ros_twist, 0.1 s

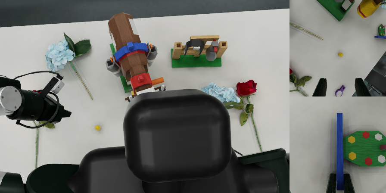R 39 -168 17, 29 42 -86, 75 -66 -6, 10. L 250 290 229, 2 -48 -88, -59 -71 38, 44. Camera 60 26 1192, 22 -2 -98, -8 -100 0

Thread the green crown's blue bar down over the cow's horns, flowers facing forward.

right_twist: {linear: {x: 0.006, y: 0.002, z: 0.000}, angular: {x: 0.01, y: 0.02, z: 0.02}}
right_gripper: {position: 0.000}
left_twist: {linear: {x: 0.000, y: 0.000, z: 0.000}, angular: {x: 0.00, y: 0.00, z: 0.00}}
left_gripper: {position: 0.044}
